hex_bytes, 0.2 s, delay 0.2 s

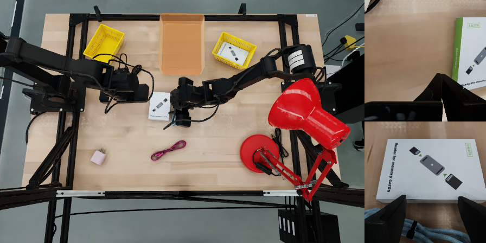R -34 930 280, -69 72 5, 7 -1 100, 50. L -178 886 285, 34 94 -2, 94 -34 -8, 0. Camera 953, 1 97 22, 100 -1 0

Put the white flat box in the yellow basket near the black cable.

8707F18727FF86A7F95F0800800800800800800FFF
